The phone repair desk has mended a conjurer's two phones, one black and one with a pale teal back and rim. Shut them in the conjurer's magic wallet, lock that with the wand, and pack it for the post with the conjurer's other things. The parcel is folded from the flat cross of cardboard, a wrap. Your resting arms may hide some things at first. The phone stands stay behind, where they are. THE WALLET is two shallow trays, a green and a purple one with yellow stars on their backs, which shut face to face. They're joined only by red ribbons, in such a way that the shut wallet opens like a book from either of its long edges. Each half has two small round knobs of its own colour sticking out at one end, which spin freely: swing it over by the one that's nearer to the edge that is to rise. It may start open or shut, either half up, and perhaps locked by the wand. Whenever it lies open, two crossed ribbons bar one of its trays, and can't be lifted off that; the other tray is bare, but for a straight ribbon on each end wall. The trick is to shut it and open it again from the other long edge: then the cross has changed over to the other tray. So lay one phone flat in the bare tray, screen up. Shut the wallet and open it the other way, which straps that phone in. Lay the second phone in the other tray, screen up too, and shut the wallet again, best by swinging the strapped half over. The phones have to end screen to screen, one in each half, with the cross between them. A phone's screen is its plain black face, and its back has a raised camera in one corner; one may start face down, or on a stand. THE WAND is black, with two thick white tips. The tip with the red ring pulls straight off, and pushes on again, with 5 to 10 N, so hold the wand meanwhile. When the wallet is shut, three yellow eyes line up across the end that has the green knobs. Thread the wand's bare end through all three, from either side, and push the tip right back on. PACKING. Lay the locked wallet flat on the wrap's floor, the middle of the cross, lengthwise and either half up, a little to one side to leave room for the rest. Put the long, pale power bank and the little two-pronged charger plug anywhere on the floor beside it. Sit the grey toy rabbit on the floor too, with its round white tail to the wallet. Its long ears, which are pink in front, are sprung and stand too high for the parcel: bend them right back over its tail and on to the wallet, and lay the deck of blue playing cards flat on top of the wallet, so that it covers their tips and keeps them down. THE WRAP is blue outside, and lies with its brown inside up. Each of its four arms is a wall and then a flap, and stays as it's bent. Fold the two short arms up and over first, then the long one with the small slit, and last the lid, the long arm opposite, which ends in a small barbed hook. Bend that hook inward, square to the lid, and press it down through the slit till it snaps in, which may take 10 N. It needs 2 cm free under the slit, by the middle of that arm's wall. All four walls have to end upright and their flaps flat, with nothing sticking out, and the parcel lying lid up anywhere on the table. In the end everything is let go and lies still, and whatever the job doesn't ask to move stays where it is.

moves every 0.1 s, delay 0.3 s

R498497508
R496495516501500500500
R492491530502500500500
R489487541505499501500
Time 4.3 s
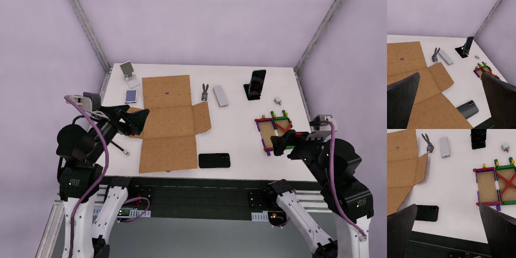C561 R579654330481530594597520513087 L460631342545493589582464456087

R486483546507498502500
R485481548509496502500
R484478548511496502500
R485478550512496502500
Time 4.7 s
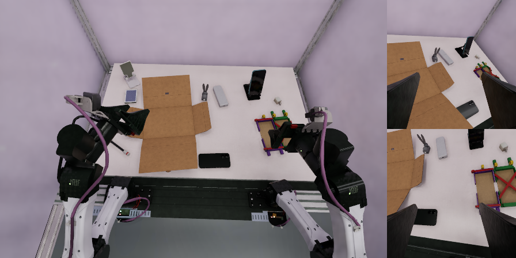C561 R579655338484533593598519510087 L460631342545493589582464456087

R489480539511497501500
R491481539511497501500
R493482540511498501500
R493483546512498501500
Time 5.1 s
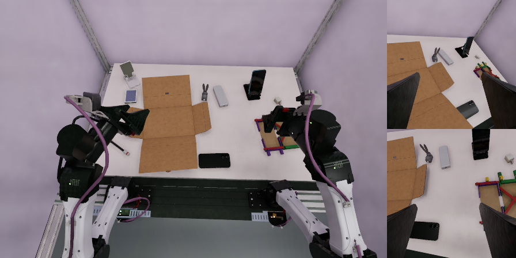C561 R575654350482531593597519512087 L460631342545493589582464456087

R493485538510497501500
R494488539511497501500
R495487539512497501500
R496487544513497501500
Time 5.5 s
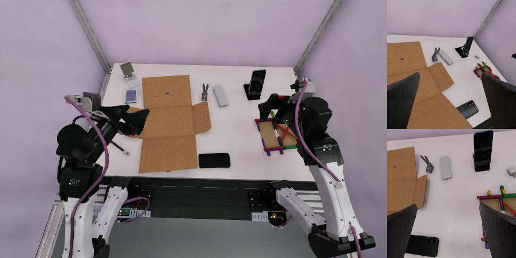C561 R573653363481528594597519514087 L460631342545493589582464456087

R496485536512497501500
R497489537512497501500
R498490537513497500500
R499493543513497500500
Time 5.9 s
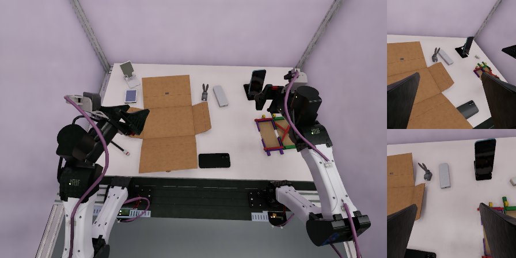C561 R572656374481527594597519515087 L460631342545493589582464456087

R499493535511497500500
R500495534512497500500
R502494533513497500500
R504497539514497499500
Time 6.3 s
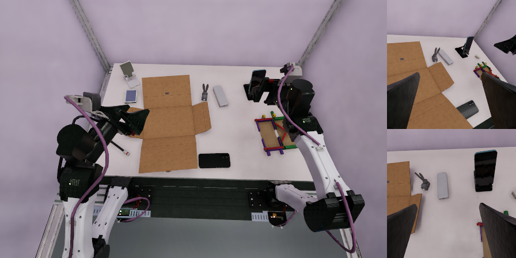C561 R572660388480523595597518516087 L460631342545493589582464456087

R503497532512497499500
R504500531512497499500
R505499530514497499500
R507502534515497498500
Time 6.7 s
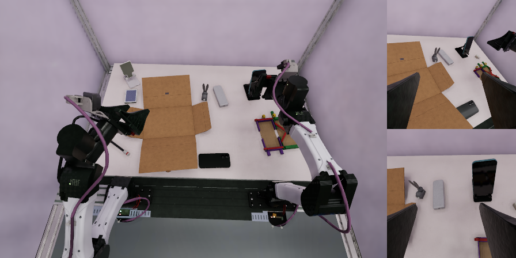C561 R574665398479520596597517517087 L460631342545493589582464456087

R506502528512497498500
R506504525512497498500
R508502524514496498500
R511507527515497497500
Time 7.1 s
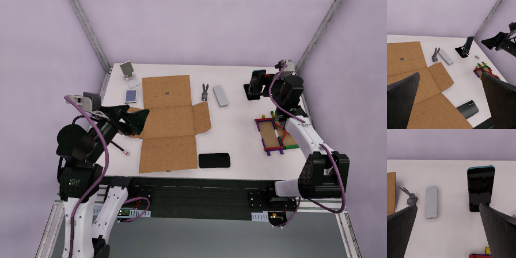C561 R576672408479516596597516519087 L460631342545493589582464456087

R509506521513497498500
R509509518513497497500
R509506516514496497500
R513510518516497496500
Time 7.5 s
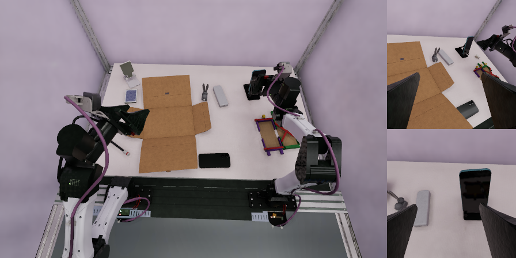C561 R580680415478512597597514520087 L460631342545493589582464456087

R511508514513497497500
R511511510513497496500
R510507507514496496500
R511508507515497495500
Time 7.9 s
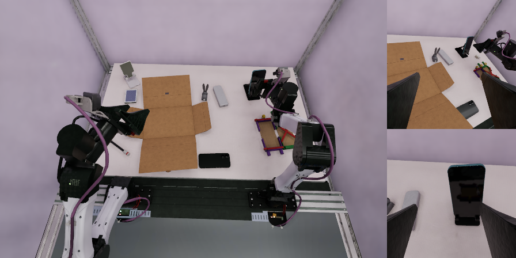C561 R584690421477508597597511522087 L460631342545493589582464456087

R510510505513497496500
R507505505512497496500
R504497505513497496500
R503493505512497496500
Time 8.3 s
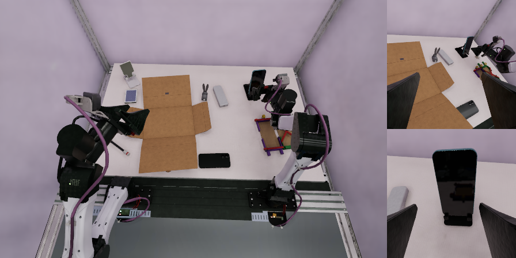C561 R588700423476504597597508523087 L460631342545493589582464456087

R502493505511498496500
R502493504509498497500
R502491504509499497500
R500489506508498498500
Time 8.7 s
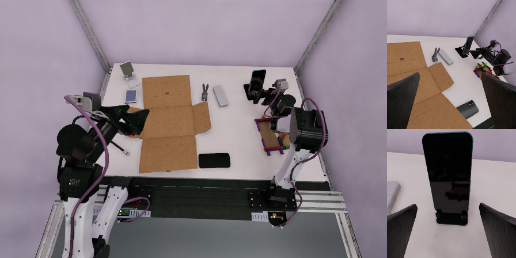C561 R590706424475500597597505525087 L460631342545493589582464456087

R498488508507498498500
R496488509507498498500
R497485509507498498500
R498482509508499498500
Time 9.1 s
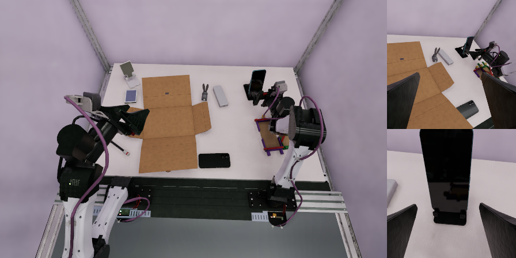C561 R590709425475498597597504525087 L460631342545493589582464456087

R500480508507499498500
R499479507508499498500
R500480507507499498500
R500480506507499499500
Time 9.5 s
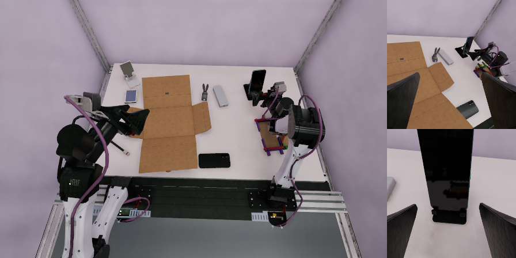C561 R590711425474499597597504526087 L460631342545493589582464456087

R500481506507499499500
R499481506507499499500
R499481506507499499500
R499481506507499499500
R499481506506499499500
R500482506506499499500
R500482506506499499500
R500482506506499499500
R499482506506499499500
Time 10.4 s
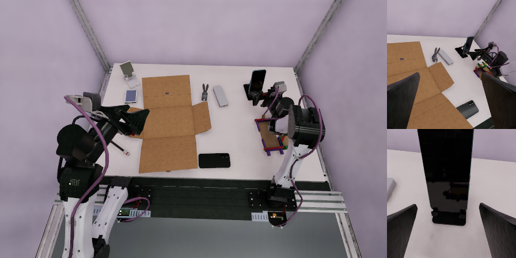C561 R590710425474498597597503526087 L460631342545493589582464456087

R499482506506499499500
R499483506506499499500
R499485504505499499500
R499486504505499499500
R499486504505499499500
R499486504505499499500
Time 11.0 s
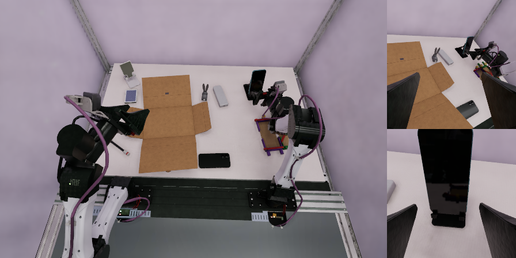C561 R590709426474497597597503526087 L460631342545493589582464456087

R499486504505499499500
R499486504505499499500
R499487503505499499500
R500491502503500499500
R500496500
R500498500
hold
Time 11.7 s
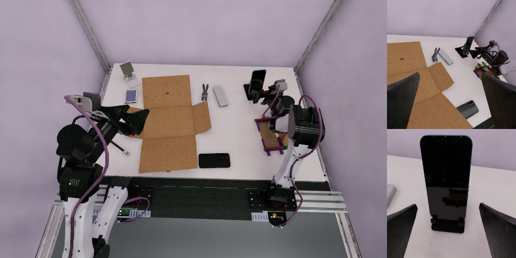C561 R590706427474494596596501526087 L460631342545493589582464456087

R498498503500502500500
R497498506500504500500
R494498513500507500500
R492499517500509500500
R495503514499509500500
R499510513497508500500
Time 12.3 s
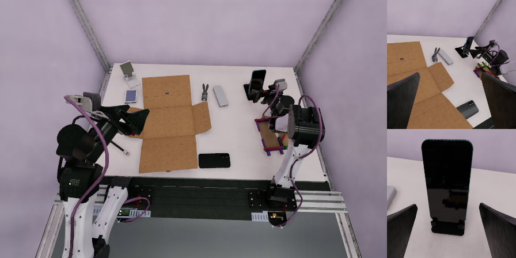C561 R590705428474493596597500526087 L460631342545493589582464456087

R503514511496507501500
R504513512496507501500
R501513511495505501500
R499513510495504500500
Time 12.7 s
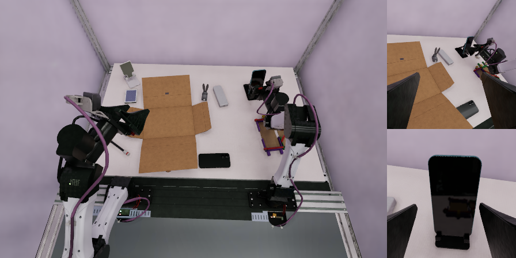C561 R586703432477490597597499523087 L460631342545493589582464456087

R499513510495503500500
R500514508495503500500
R500515507495503501500
R500514504495502501500
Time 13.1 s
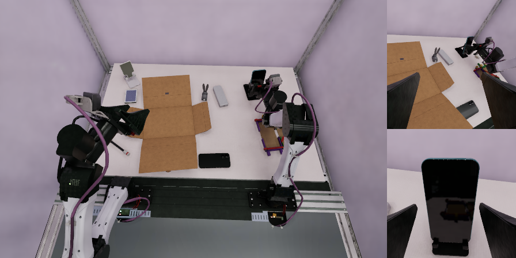C561 R586703436481489598598499519087 L460631342545493589582464456087

R500512503496502500500
R500511501496502500500
R500510501496502500500
R500510501496502501500
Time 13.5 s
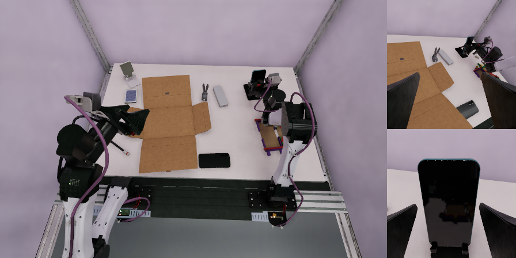C561 R586704437482490598598499518087 L460631342545493589582464456087

R500510501496502501500
R500510501496502501500
R500510501496502501500
R500510501496502501500
R500509501496502500500
R500507500497501500500
R501504500
hold
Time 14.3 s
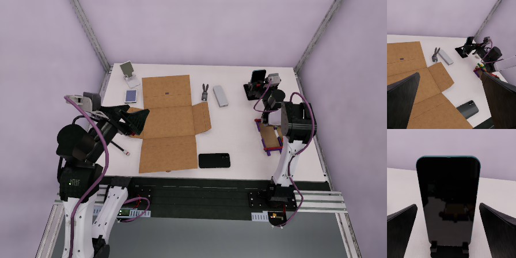C561 R586705438482491598598499518087 L460631342545493589582464456087

hold
hold
R501500500500500500460
R501500500500500500460
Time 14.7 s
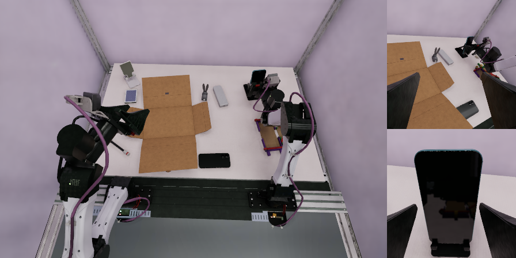C561 R586707438483493598599500517087 L460631342545493589582464456087

R501500500500500500460
R500500500500500500460
R500500500500499500460
R500500500500499500460
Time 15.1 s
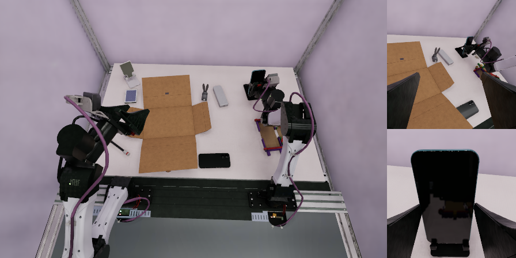C561 R586707438484493598599500516072 L460631342545493589582464456087

R500497500
R500495501
R499488502
R499482503
R500475501
R502468498
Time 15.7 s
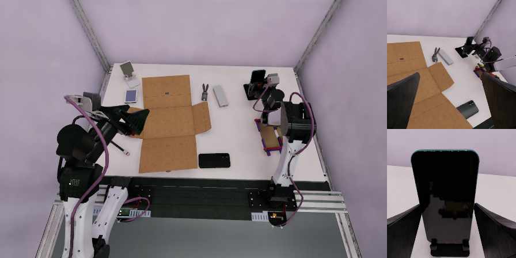C561 R586707438484494598599500516072 L460631342545493589582464456087

R504461489502500500490
R506453482503500500490
R508452476502500499490
R510455473500500498490
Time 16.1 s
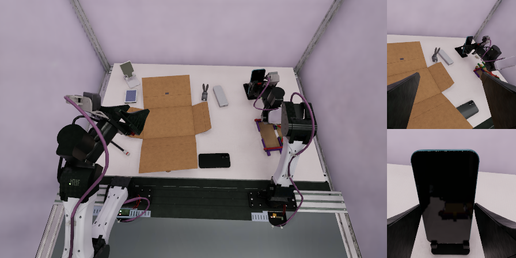C561 R587707438484498599599501516072 L460631342545493589582464456087

R514466475493501497490
R516480478486501496490
R516493477480500496490
R514498476477500496490
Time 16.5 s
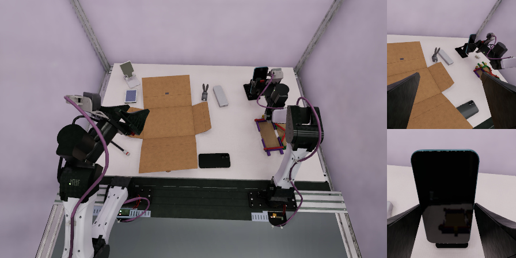C561 R587700434484501599599501516072 L460631342545493589582464456087

R513498473476499496490
R512495469476498496490
R511495463477497497490
R510497458477497498490
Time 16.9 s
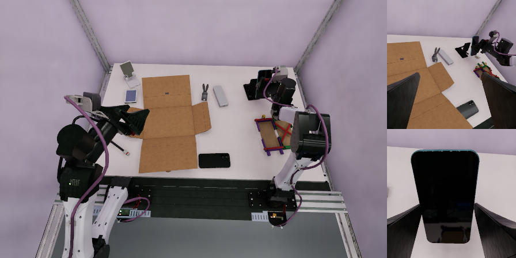C561 R593700428487524596599502513072 L460631342545493589582464456087

R508501453477496499490
R505504450476496500490
R502498462484496500490
R500498462485496501490
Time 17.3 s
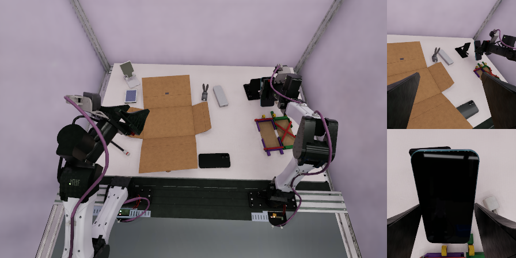C561 R596703420489546588599502512072 L460631342545493589582464456087

R500498461486496501490
R500494465488496502490
R500494463488496502490
R499494461488496503490
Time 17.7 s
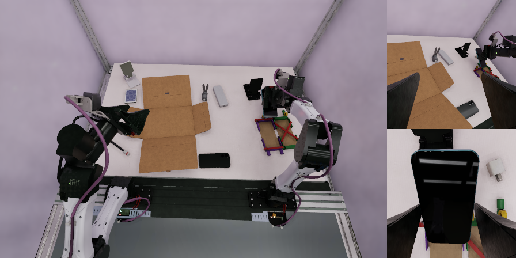C561 R598710405488568572599505512072 L460631342545493589582464456087

R497494462489496503490
R496496459488496504490
R495497460488496505490
R495498462489496505490
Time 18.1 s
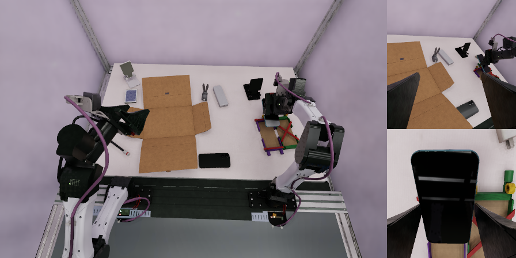C561 R599714394487580559599507512072 L460631342545493589582464456087

R494498467491496505490
R494498471492497505490
R493498475493497505490
R493499478494497505490
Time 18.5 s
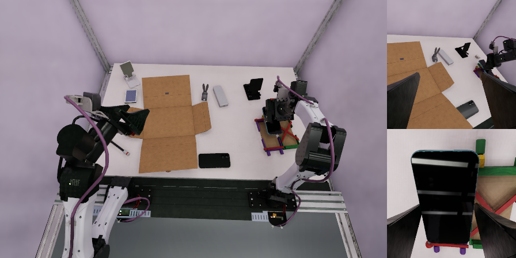C561 R599716384485587546599510512072 L460631342545493589582464456087

R493499480495498505490
R494499482496498505490
R494500483496498505490
R494502485496499506490
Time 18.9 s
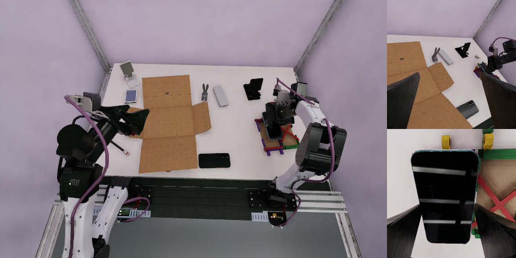C561 R599717379484590540598512513072 L460631342545493589582464456087

R494504486495499506490
R493505488496499506490
R493504489496499505490
R493504490497499505490
